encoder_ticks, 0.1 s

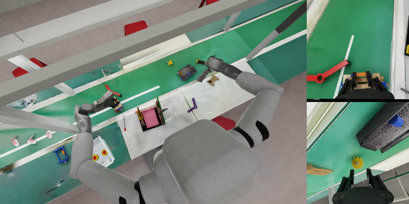R joints 44 65 -69 -71 -58 -12 29, 512 -528 62, 56 -20 -81, 61 76 24, 30. L joints -52 42 72 -51 -33 1 -58, 519 197 53, 17 -68 -71, -97 -26 1, 24. Camera 129 95 1014, 26 -13 -96, -45 -89 0
2545,2787,1259,1243,1384,1912,2375,30,1453,2523,2862,1464,1673,2055,1389,24

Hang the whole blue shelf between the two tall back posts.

2545,2787,1259,1243,1384,1912,2375,31,1454,2519,2862,1470,1673,2053,1389,0
